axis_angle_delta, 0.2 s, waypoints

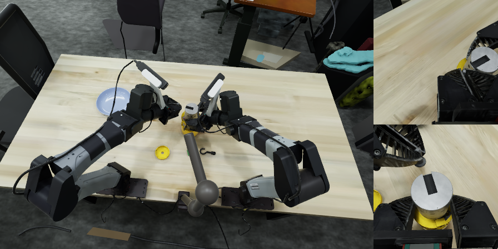R 295 0 130, 39 76 -52, 89 -45 0, 56. L 300 55 187, 65 -58 -48, -66 -75 1, 6. Camera -170 -8 846, 50 3 -87, 9 -100 2

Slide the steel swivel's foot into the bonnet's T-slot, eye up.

right position: 0.0 0.0 0.0; rotation: 0.33 -0.02 0.94 0.1; gripper: 1.5
left position: 0.3 -1.1 0.5; rotation: -0.22 0.59 0.78 0.7; gripper: 0.0
